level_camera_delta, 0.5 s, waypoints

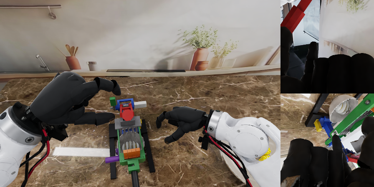R 84 483 274, -81 47 -36, 31 -19 -93, 47, tips -7 -117 205, 7 -175 197, -25 -133 94, -8 -135 88, 8 -125 80. L -58 264 219, 94 35 -5, 24 -54 81, 35, tips -14 126 201, -2 167 193, -23 131 94, -13 128 84, 4 124 76. Camera 625, 0 73 69, 100 0 0

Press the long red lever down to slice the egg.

R499500499500500500502t500500500i500500500l500500500 L461450501501501501502t500500500i500500500
